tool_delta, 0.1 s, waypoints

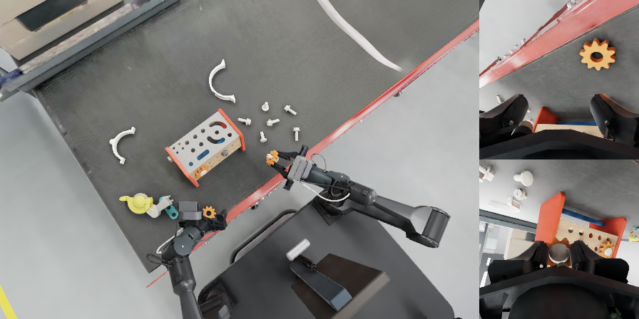R 140 888 211, -79 40 46, -41 20 -89, 25. L -91 904 28, 33 80 50, -93 37 3, 71. Camera 1021, 1 97 23, 100 -1 0

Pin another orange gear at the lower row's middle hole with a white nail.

R507484499510518523475 L523540512489516527501
